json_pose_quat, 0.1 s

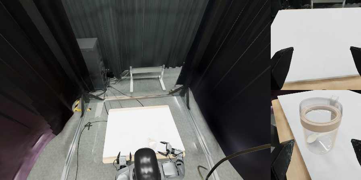R 200 -175 105, 45 85 -26, 88 -47 -1, 82. L 163 142 192, 95 -13 -30, -13 -99 3, 82. Camera -66 50 1189, 69 -4 -72, -9 -100 -3
{"right": {"position": [0.200, -0.175, 0.105], "rotation": [0.317, -0.681, -0.406, -0.520], "gripper": 0.082}, "left": {"position": [0.163, 0.142, 0.192], "rotation": [0.049, 0.805, -0.042, 0.590], "gripper": 0.082}}

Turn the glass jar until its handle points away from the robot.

{"right": {"position": [0.216, -0.146, 0.094], "rotation": [0.317, -0.682, -0.407, -0.518]}}
